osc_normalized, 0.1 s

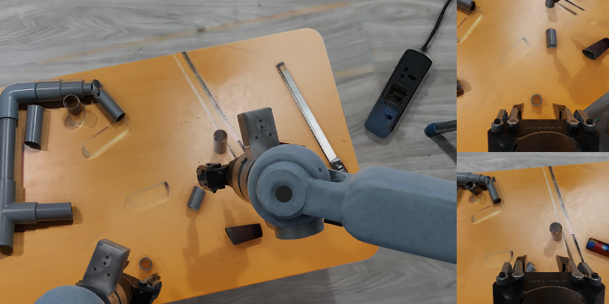R 399 19 86, 32 29 -90, 25 -94 -22, 48. L 249 142 49, 32 -15 -94, -42 -91 1, 48. Camera 130 11 1084, 28 -1 -96, -4 -100 0

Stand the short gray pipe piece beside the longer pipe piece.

[-0.024, 0.018, -0.009, -0.018, 0.108, -0.058, 0.07, 0.000, -0.002, 0.001, 0.000, 0.000, 0.000, 0.07]
